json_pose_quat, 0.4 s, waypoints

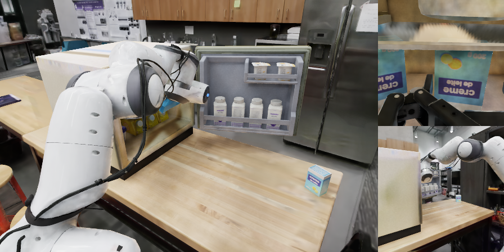R 721 390 326, 11 99 5, -99 11 0, 87. Camera -130 -322 622, 78 44 -44, 47 -88 -4
{"arm": {"position": [0.721, 0.390, 0.326], "rotation": [0.541, -0.460, 0.514, 0.481], "gripper": 0.087}}

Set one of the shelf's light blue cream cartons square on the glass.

{"arm": {"position": [0.730, 0.393, 0.328], "rotation": [0.546, -0.449, 0.517, 0.482]}}
